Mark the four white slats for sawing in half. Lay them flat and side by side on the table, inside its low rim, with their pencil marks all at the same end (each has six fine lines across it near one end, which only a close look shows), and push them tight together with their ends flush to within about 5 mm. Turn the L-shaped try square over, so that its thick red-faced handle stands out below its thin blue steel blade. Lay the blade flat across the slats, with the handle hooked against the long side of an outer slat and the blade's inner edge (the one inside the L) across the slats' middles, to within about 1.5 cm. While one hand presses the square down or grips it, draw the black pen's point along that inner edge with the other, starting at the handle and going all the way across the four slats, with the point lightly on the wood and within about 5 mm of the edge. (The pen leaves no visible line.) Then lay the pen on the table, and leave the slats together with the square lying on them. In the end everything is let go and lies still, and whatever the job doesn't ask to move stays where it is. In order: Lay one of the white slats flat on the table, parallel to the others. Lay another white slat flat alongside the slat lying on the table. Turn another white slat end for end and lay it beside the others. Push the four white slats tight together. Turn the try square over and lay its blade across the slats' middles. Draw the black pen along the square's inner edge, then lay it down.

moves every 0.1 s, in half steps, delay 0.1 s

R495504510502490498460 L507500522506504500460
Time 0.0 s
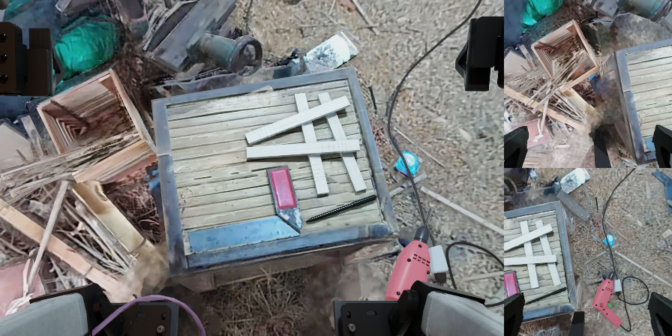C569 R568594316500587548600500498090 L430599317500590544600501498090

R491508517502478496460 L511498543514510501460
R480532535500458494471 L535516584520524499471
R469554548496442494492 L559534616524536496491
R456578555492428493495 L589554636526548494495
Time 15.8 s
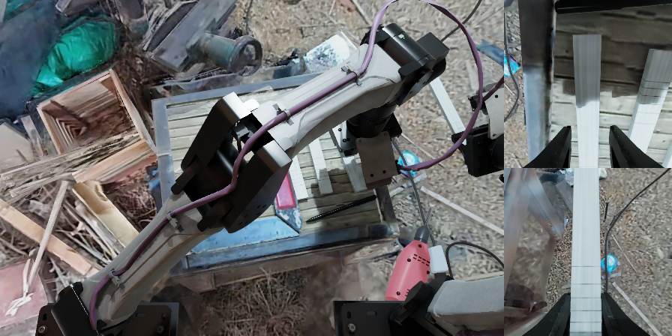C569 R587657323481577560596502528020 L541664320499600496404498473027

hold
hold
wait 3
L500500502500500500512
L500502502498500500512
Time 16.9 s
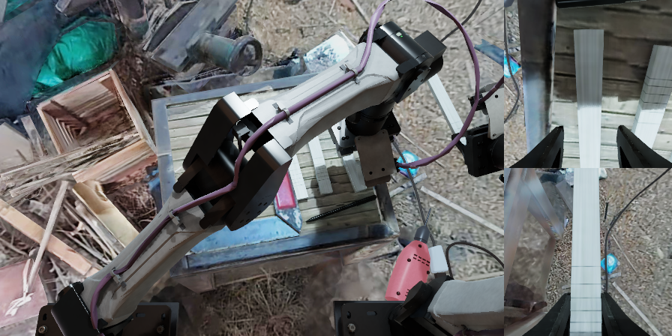C569 R587657323481577560596502528020 L541666322500600494404498473038

L501532514
L501530508500500498500
L502524502
L502516500
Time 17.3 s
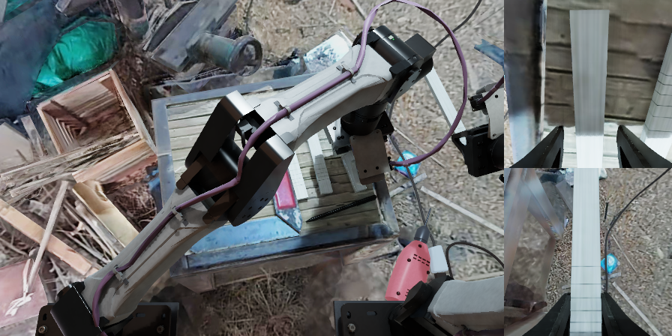C569 R587657323481577560596502528020 L541670323500600494404498472038

L500514500
L502506500
L506498502
L506498502
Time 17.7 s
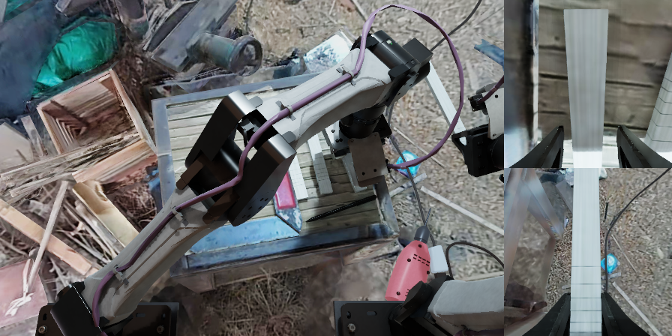C569 R587657323481577560596502528020 L540672323499600493404497472038

L506498502
L504498502
L506498502
L506498502
L504498502502500498463
L504498502500500498463
L500496500500500500481
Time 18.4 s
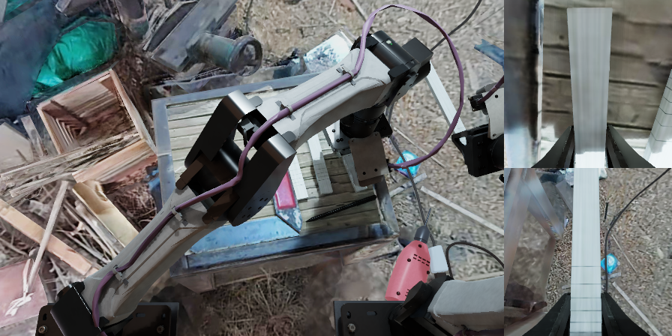C569 R587657323481577560596502528020 L541672323500600493404498472020

L500496500500500500481
L496492498500500502481
L492490493498500504490
L490472493498492506490
L490454493498486506490
L498442504502454502490
L505446512506424498490
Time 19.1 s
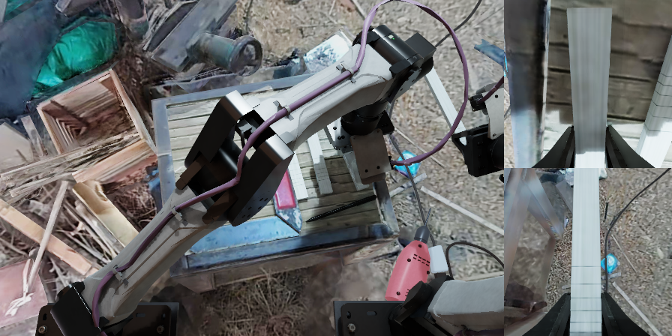C569 R587657323481577560596502528020 L542667324501600494406499467020

L497462512504392498490
L493462516504372498490
L491456519506360494490
L496446528511354491490
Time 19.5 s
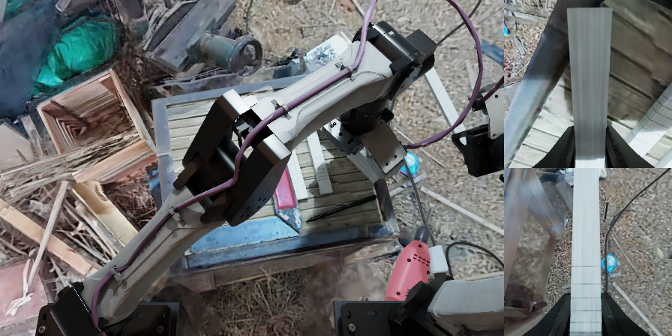C569 R587657323481577560596502528020 L540668323500600493435495425020

L494442530513350489490
L496442532513350489490
L492450530513350491490
L488458529510350495490
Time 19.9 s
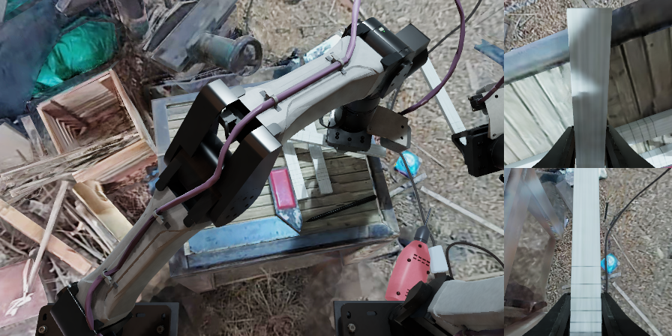C569 R587657323481577560596502528020 L537664323502600497498497400020

L488464533510350497490
L489468541512350497490
L489470545512350497490
L491472550514350497490
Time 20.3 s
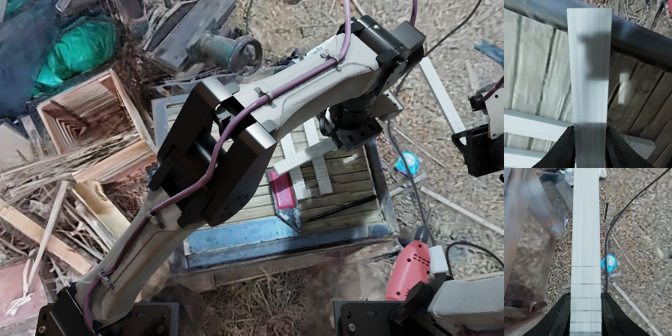C569 R587657323481577560596502528020 L535664325501600500562500422020

L491478550514350497490
L485492545512350501490
L483512539508364501490
L485522539508380501490
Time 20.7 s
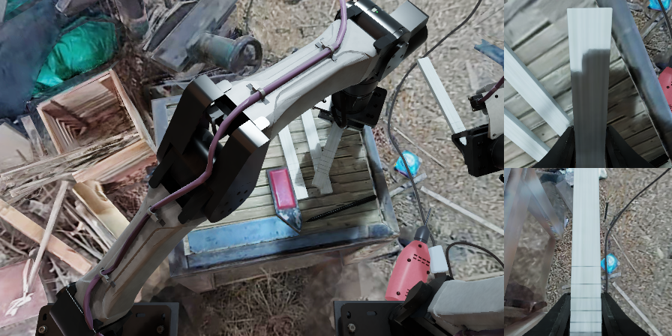C569 R587657323481577560596502528020 L536660332503600507598499478020

L484528531508414503490
L488530527508442503490
L489526519508466505490
L487528513505478508490
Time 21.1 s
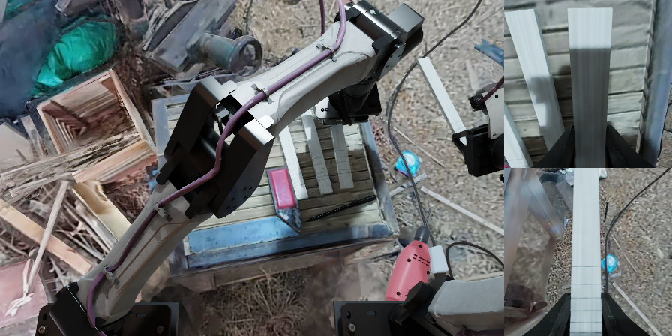C569 R587657323481577560596502528020 L535663333500600508599499511020

L487524511505486508490
L487518513505490508490
L489514513506494506490
L489512513506494506490
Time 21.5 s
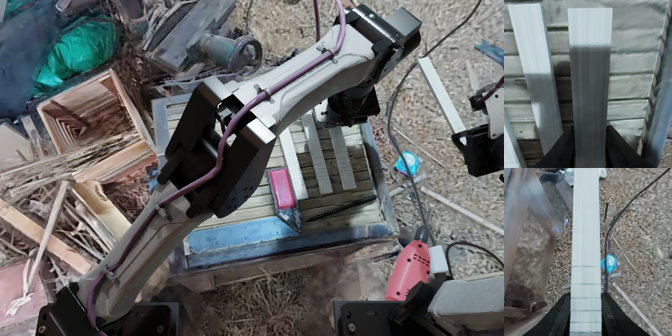C569 R587657323481577560596502528020 L535665333499600508599500515020

L489512513506494506490
L489512511506494506490
L489512509506496506490
L492510507504498504490
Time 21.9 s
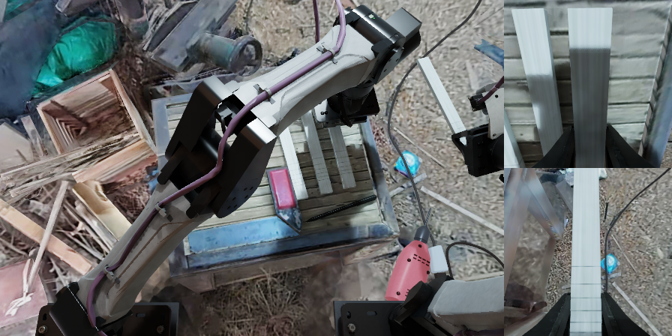C569 R587657323481577560596502528020 L534666334497600510599501516020

L496506506
hold
hold
L502496500
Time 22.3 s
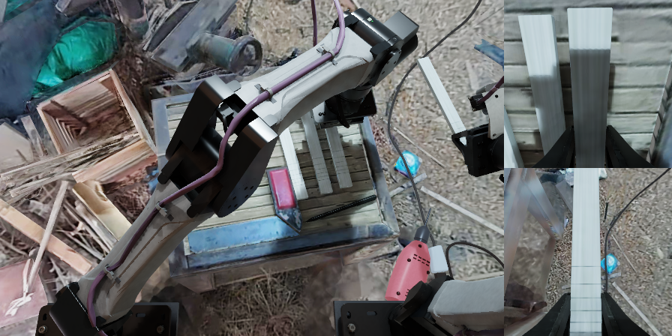C569 R587657323481577560596502528020 L533667335496599510599502517020

L502496500
L502496500
L502496500
L502496498
L502496498
L502496500
L502496500
L502496498
L502496498
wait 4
L504500502
L506502504502500498490
L506512502
L504522502
L500530498
L498528498
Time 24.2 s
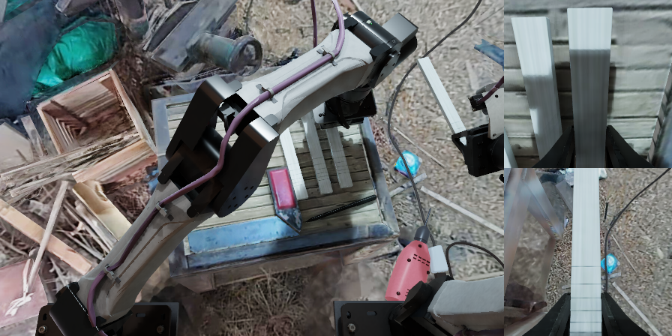C569 R587657323481577560596502528020 L533670335496599510599503517020

L500514500
L500502504
L492496501
L486494499502500498490
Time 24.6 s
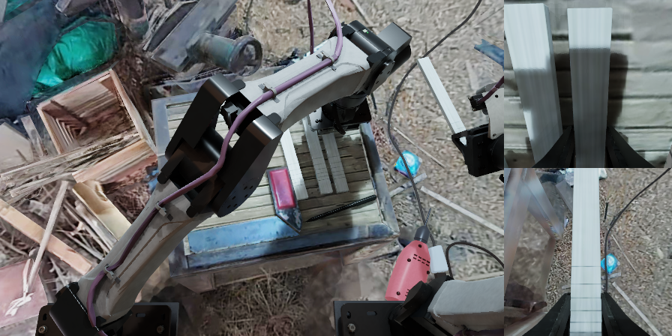C569 R587657323481577560596502528020 L533672334496599510599502517020

L484496499
L484496499
L484496499
L484496499
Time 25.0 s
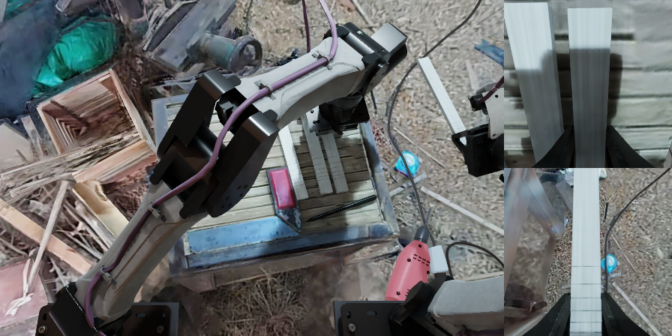C569 R587657323481577560596502528020 L532672334499599510598499518020

L484496499
L484496501500502506490
L484496501500502506490
L486496501500502506490
L486496499500502506490
L486496501500502506490
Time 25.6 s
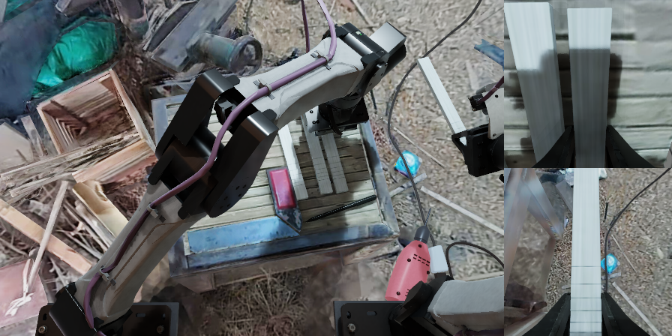C569 R587657323481577560596502528020 L532672334498599510599500517020

L492496501
L498496500
L502496500
L506496500
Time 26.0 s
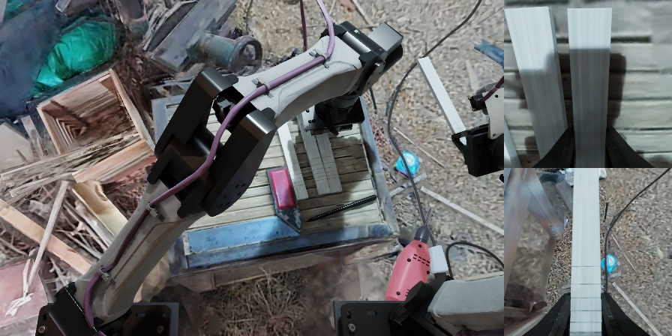C569 R587657323481577560596502528020 L530672334496599510599503517020

L506496500
L506496500
L506496500
L506496500
L506496500
L506496500
L506496500
L506496500
L504496502
L504496502
L504496502
L504496502
L504496502
L504498500
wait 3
L500500500500498498514
L500500500500498500513
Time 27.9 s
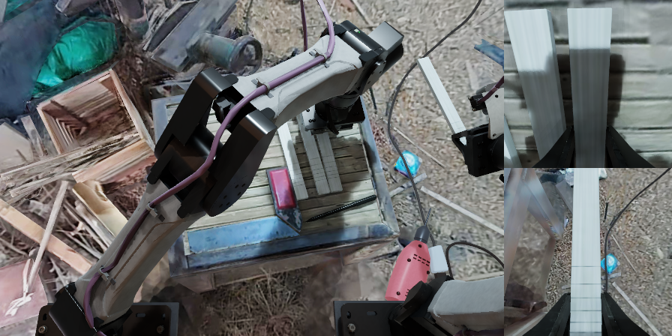C569 R587657323481577560596502528020 L530672334496599510599503517021

L498498498500500500512
L496496494
L494488494498500502500
L491480491496498504500
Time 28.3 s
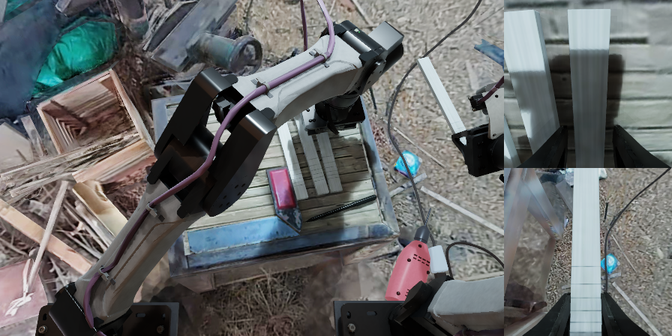C569 R587657323481577560596502528020 L530671334496599511599502517032

R502498502500504500490 L494466494496502502500
R502498502500508500490 L500450494496508500500
R476500498500516500490 L519446511503534482500
R452502493500524500490 L536444528508558466500
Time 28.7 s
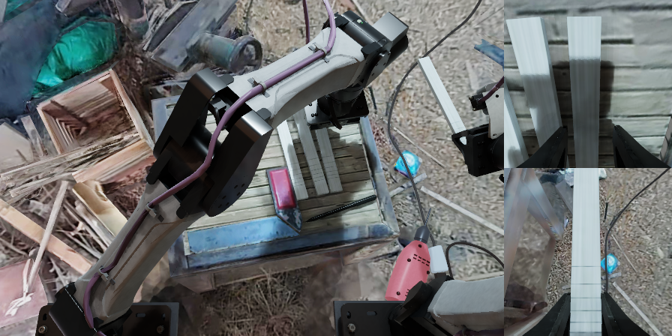C569 R587656324482577561597502526020 L532665335499599511599500513032

R405510480498526500490 L522464535515586453500
R380514472498530502490 L505486546522604445500
R370516470498532502490 L478506537534614446500
R376512472500536502490 L478506535548620443500
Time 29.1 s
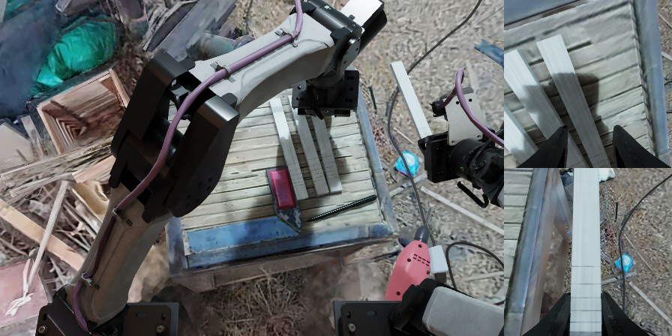C569 R565657319484578561597502522020 L528662338524597509594479474032

R381508486508528503490 L477496517564620442500
R384508495512520503490 L482478507578620439500
R424526497510516503490 L476466492592616440500
R462542500506514500490 L471458482600612442500
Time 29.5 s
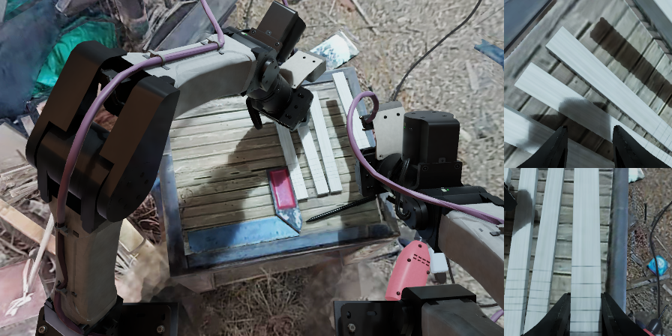C569 R541659315480576562597504526020 L517665335552585510562471427032

R500546498500518498490 L464464468593594452500
R510540495498514496490 L459472455585578459500
R508516503504510496490 L472480462562554470500
R508508503506508496490 L484486473541536479500
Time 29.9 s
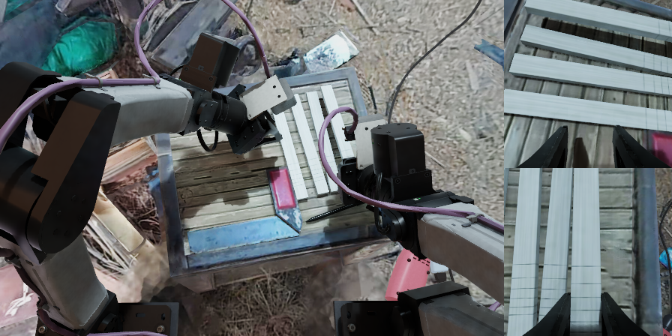C569 R541665314484578560598504520020 L506664327570570513527491404032

R508504501504506496490 L503486492529524484500
R506506498504506496490 L506488496519516487500
R506508498502506496490 L506492498513512491500
R506508498502504496490 L504494496508508493500
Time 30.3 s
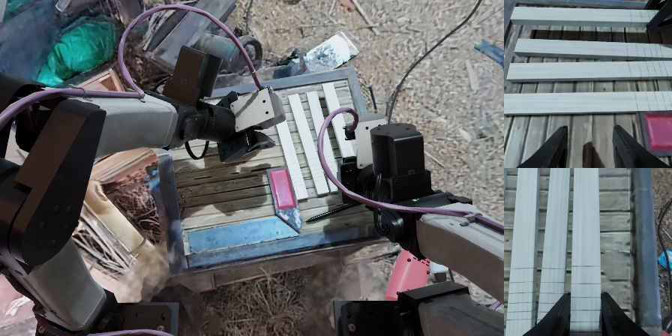C569 R541665315485577562598504519020 L506662327573566515519500402032

R506506498 L504496496507506492500
R506504498 L502498496505506492500
L502498496502504494500
hold
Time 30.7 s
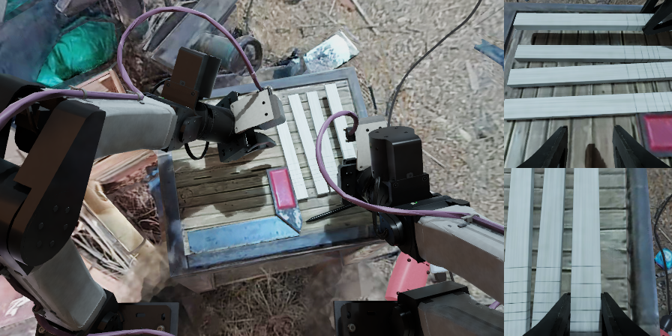C569 R542666314487577562598502518020 L506661327575564515518502402032

hold
L500504498
L500504498
L500504498
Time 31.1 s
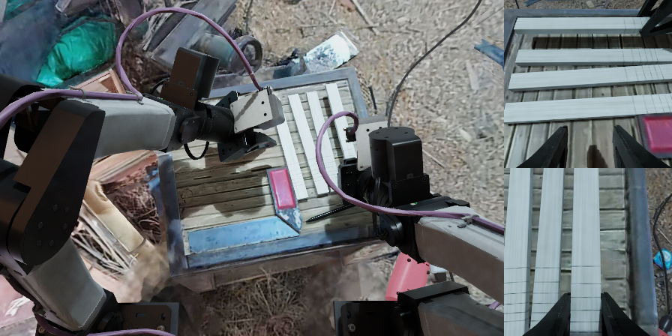C569 R542666314487577563598502518020 L507661326576563514517502401032

L498504498
L498504500
L498504500
L500504500
L500504500
L500504500
hold
L498504500
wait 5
R498498506504500502490 L502506504502500500528
R495494512508500503490 L503506508504500498528
R495502514508500503490 L505522510504500498516
